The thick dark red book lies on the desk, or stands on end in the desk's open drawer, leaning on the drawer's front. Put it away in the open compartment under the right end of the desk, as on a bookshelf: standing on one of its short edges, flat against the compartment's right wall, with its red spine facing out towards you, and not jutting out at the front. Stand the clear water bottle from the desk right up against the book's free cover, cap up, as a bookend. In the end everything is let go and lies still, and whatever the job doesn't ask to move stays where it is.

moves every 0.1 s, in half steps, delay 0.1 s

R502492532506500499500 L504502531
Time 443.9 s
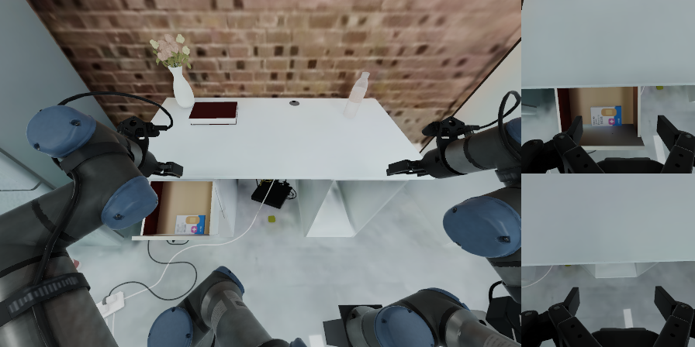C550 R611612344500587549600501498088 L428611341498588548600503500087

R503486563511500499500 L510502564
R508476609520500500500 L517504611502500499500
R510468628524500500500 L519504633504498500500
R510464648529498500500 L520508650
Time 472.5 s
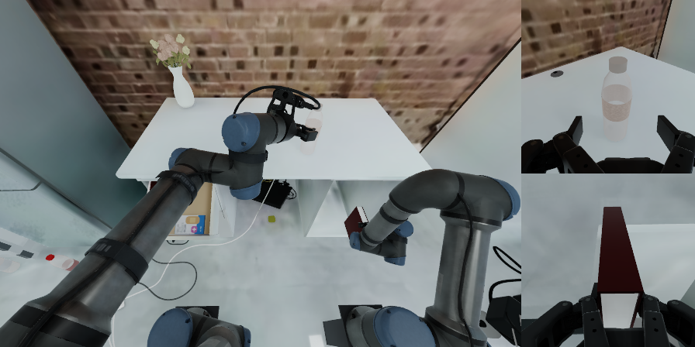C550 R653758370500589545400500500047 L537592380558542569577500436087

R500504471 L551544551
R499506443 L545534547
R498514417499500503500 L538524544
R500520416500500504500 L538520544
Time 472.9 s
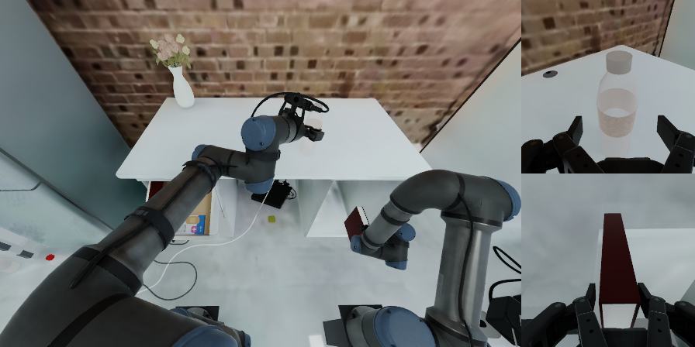C550 R653759365500589546400500500052 L546599389558542569577500436087

R499544432502500514500 L536516543
R498564450505500520500 L535514541
R497574470508500525500 L521510525
R497570479507500523500 L510506511
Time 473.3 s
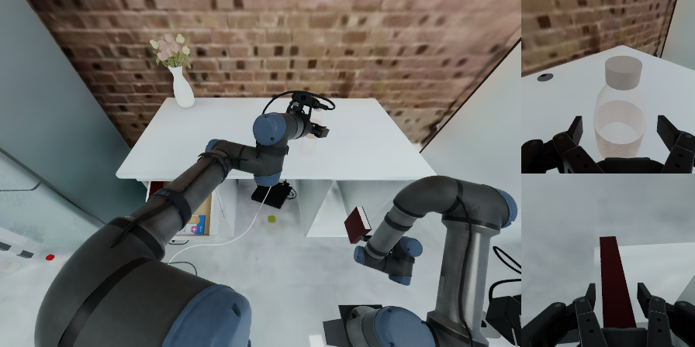C550 R653766354492587548400491500052 L552602397558542569577500436087

R498542490502500514500
R499520494
R498502496
hold
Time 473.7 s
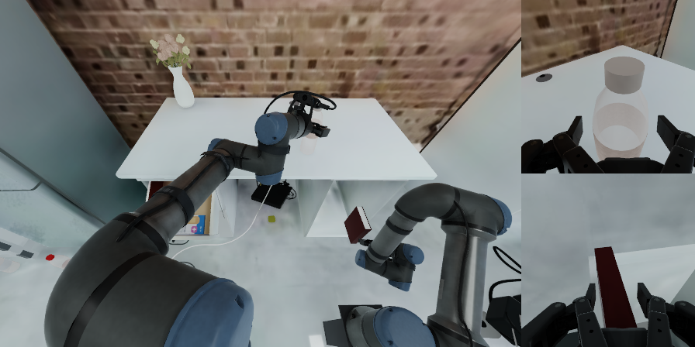C550 R653773352485585550401483499052 L553602397558542569577500436087

hold
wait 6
R500500500500500500460 L499498498500500500460
R500502500500500500460 L496496497500500500460
R500500500500500500460 L496496497500500500460
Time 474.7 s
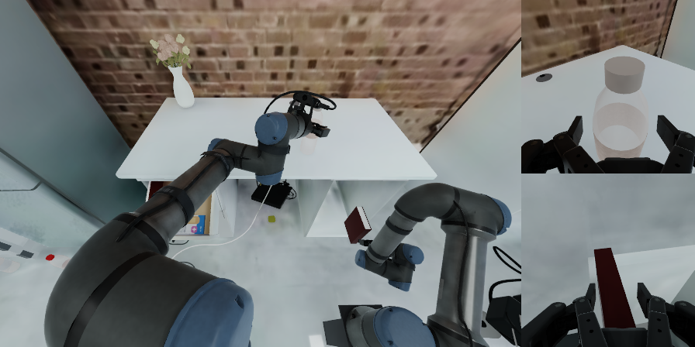C550 R653774352485585550402483499045 L553602397558543569577500436079

R500500500500500500463 L497498499500500500460
R500500509500500500478 L499500498500500500460
R501500517500500500488 L499500498500500500460
R500498524 L495472494500500500460
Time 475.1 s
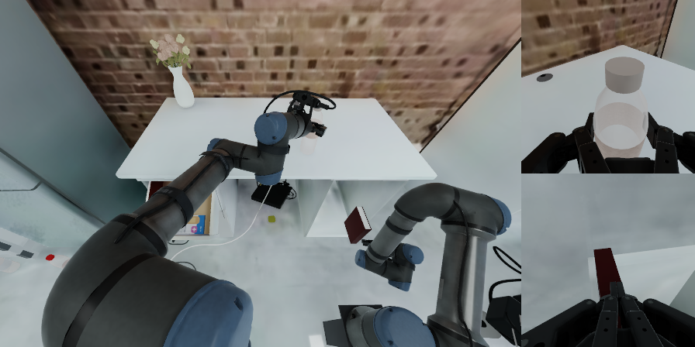C550 R652774352485586549402483499001 L552602397558543569577500436059

R500498524 L492446488
R500498529 L489432448502504499490
R503500534 L491440411502508499490
R502500541 L494466375502512499490
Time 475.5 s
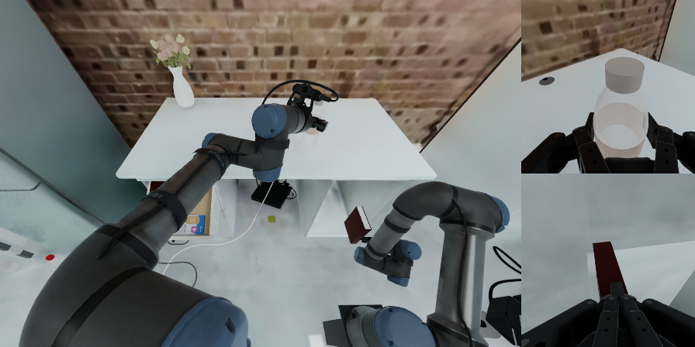C550 R652774357485586549402483499000 L551595392559543569576499435059

R501500544 L498480366503514501490
R501500544 L499496363502514499490
R503500543 L497494368502514499490
R501500544 L499494394500510500490
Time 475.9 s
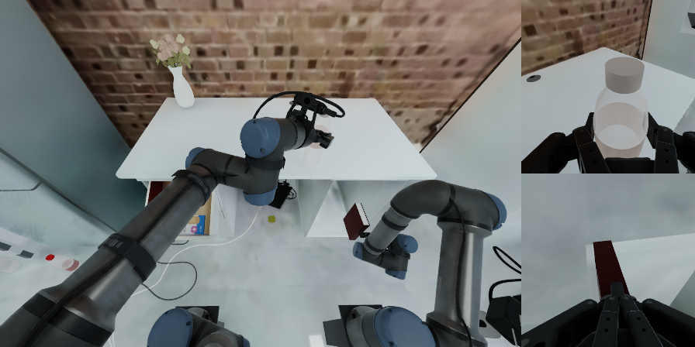C550 R653774364485586549402483499000 L550592368564543564571500429059

R502500546 L500494416501508502490
R501500544 L502494457
R503500543 L500498480
R500498529
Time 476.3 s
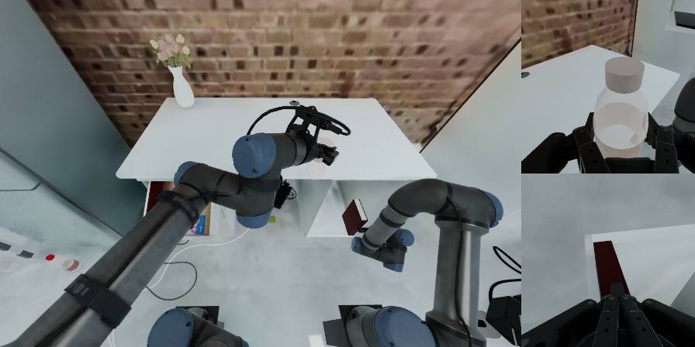C550 R653774371485586549402483499000 L550591355567543561568500426059

R501498515
R501492479 L500496500
R501488455 L500496500
R501484437 L500496500
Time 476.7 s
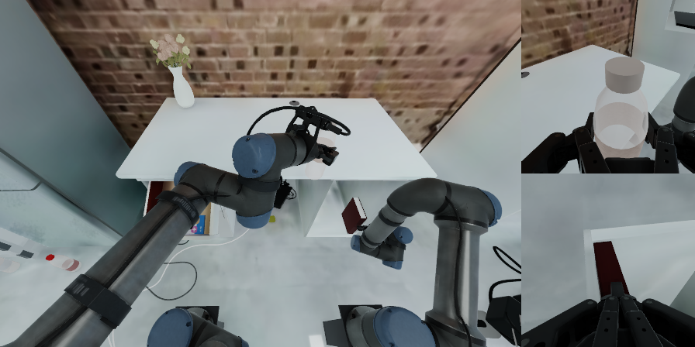C550 R653774372485586549402483499000 L550592355567543561567500426059

R502486439
R503490463
R502496486
hold
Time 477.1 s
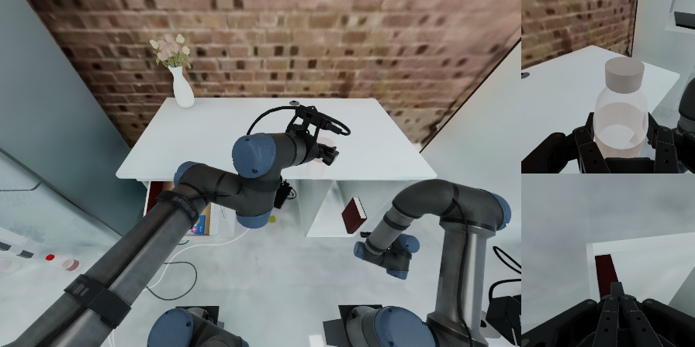C550 R653772363485586549402483499000 L550591355567543561567500426059

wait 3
R523490483500506500500 L514510473500502500490
R544482466500512500500 L528520447
R578468441500520500500 L547548418500506500490
R593462429500524500500 L557568411
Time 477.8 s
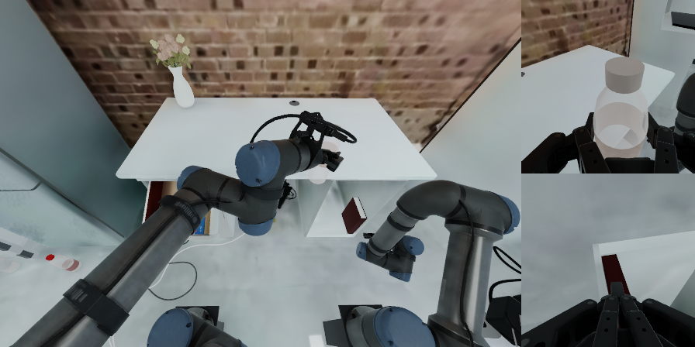C550 R658769359487586550402483504000 L553593349567542560567500425059

R607454418500528500500 L565602432500506500490
R606454416500528500500 L564622458500504500490
R607454418500528500500 L558642488498506501490
R602456421500526500500 L557644493
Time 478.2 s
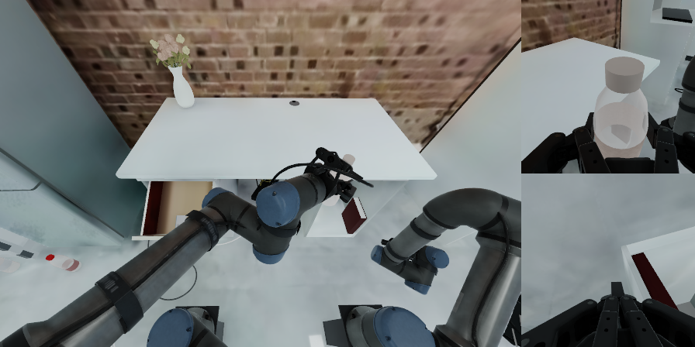C550 R676762345496585552404483520000 L564611338570542558564501423059

R583464436500522500500 L554646501
R564472448500516500500 L554646501498504501490
R534486473500508500500 L554644501
R515494486 L554646501
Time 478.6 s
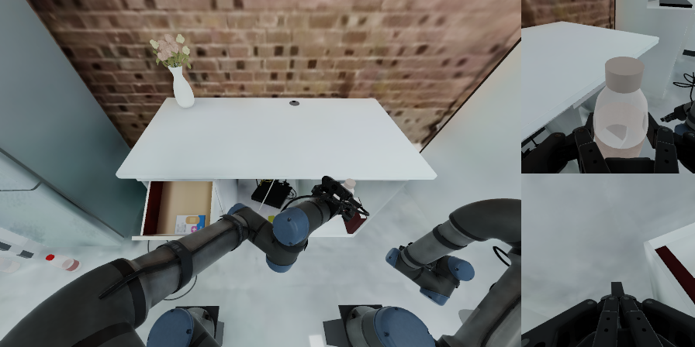C550 R690756334502585552407483533000 L574636338571542556562500421059

L555646500500502500490
L552646502500504500490
L554646501
L554644501498504501490
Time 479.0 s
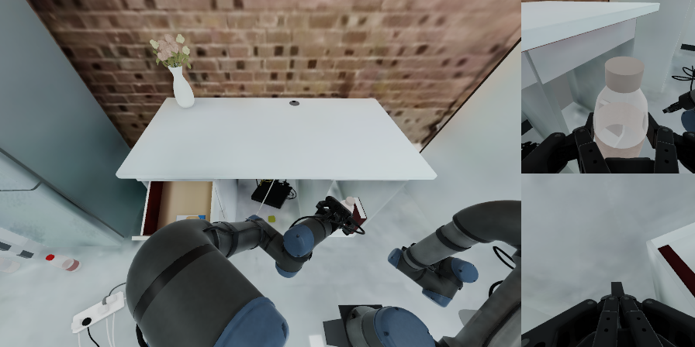C550 R691755334503585552407483533000 L584661338572542555560500420059

L555644505
L554644507498504501490
L556642515500504500490
L559642521500506500490
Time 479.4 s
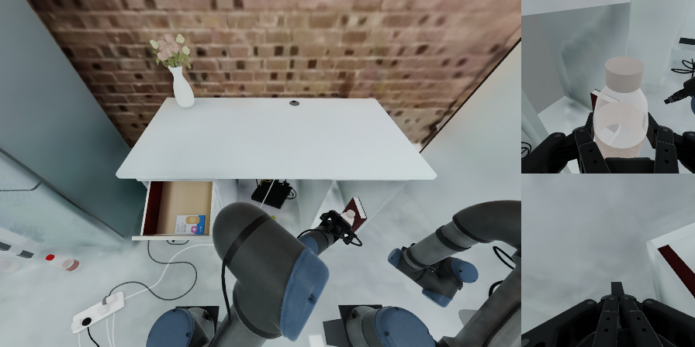C550 R691755333503585552407483533000 L594687339574542553558500419059

L561638531
L562636537498506501490
L560630547
L561628553499506503490
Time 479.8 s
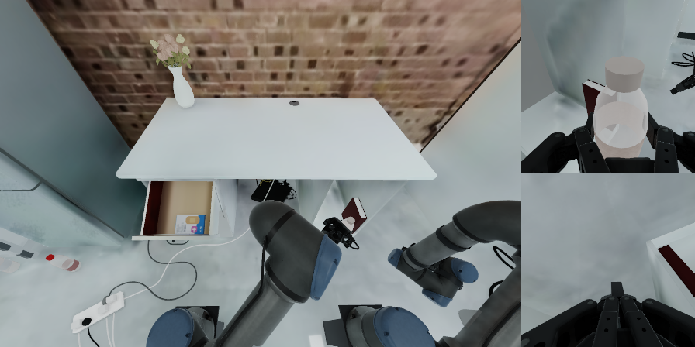C550 R691755333503585552407483533000 L605711345575542550556500417059

L560624562501506502490
L561624568501508502490
L562620575500506500490
L562616579498506501490
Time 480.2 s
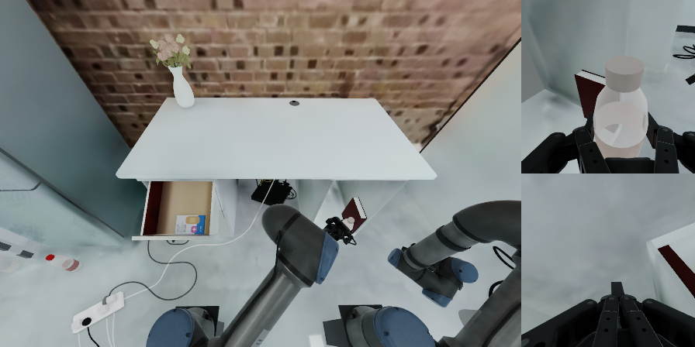C550 R691755333503585552407483533000 L617732357577542548552501415059

L561614582498506501490
L562612584498506501490
L560610580498506501490
L558608576498506501490
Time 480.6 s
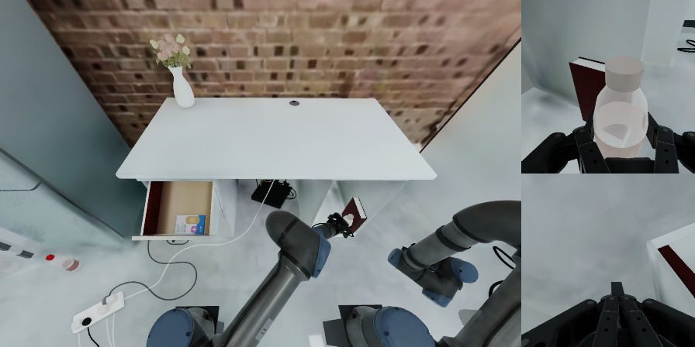C550 R691755333503585552407483533000 L628752372579542544549500413059

L545590563
L537572549500504500490
L517540523
L506522508
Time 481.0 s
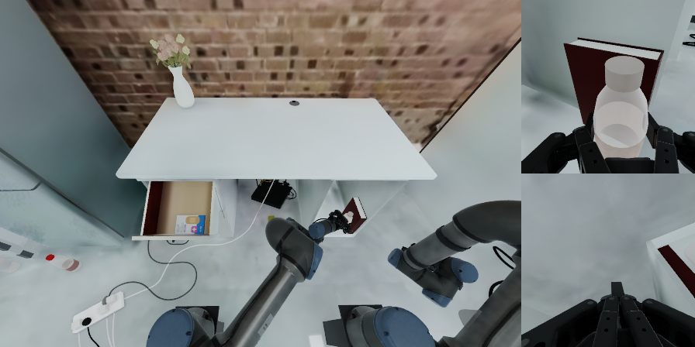C550 R691755333503585552407483533000 L637766383581542542546500411059

L497508499
L498504501
L497504499
L497506499
L499506498
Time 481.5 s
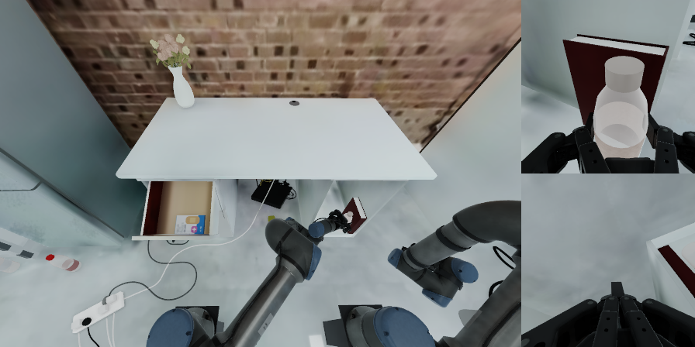C550 R691755333503585552407483533000 L637767384581542542546500411059

hold
L499504498
L497506499
L497506499
L499506498
L499506498
L511516504
L524526509
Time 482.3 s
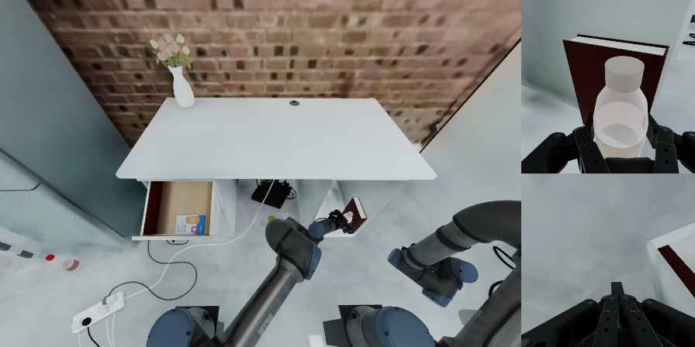C550 R691755333503585552407483533000 L637767384581542542546500411059

L529530510
L524526509
L515522504
L512518501
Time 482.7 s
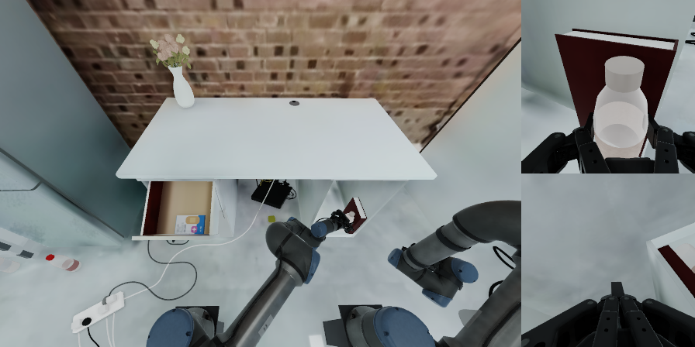C550 R691755333503585552407483533000 L642771386581542542546500411059

L507518497
L506516499
L504514498
L502508499
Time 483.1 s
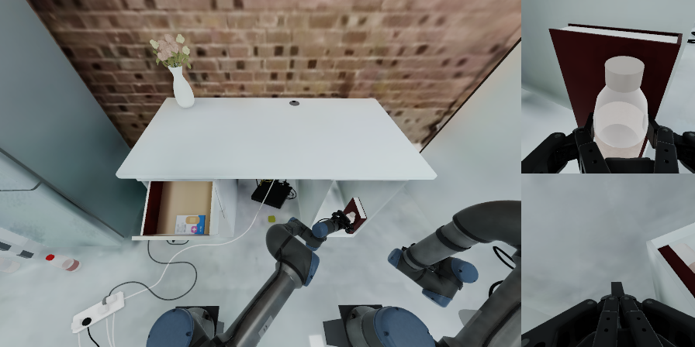C550 R691755333503585552407483533000 L644772386581542542546500411059

L498508496
L498506496
L498506496
L499504498
hold
